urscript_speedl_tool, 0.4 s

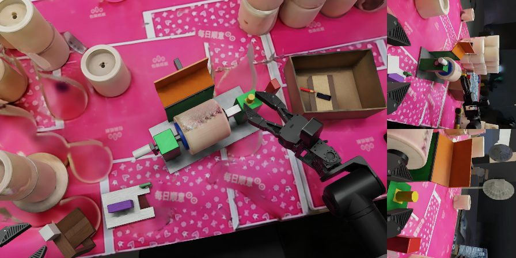R 167 855 297, -68 26 69, 71 0 70, 44. L -368 779 -63, 72 31 62, 66 -1 -75, 60. Camera 1021, 0 97 25, 100 0 0

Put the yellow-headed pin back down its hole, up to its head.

speedl(in_tool([0.033, -0.016, -0.046, 0.00, -0.01, 0.00]), a=5) # right
rq_move(134) # right
speedl(in_tool([0.000, 0.000, 0.000, 0.00, 0.00, 0.00]), a=5) # left
rq_move(113) # left
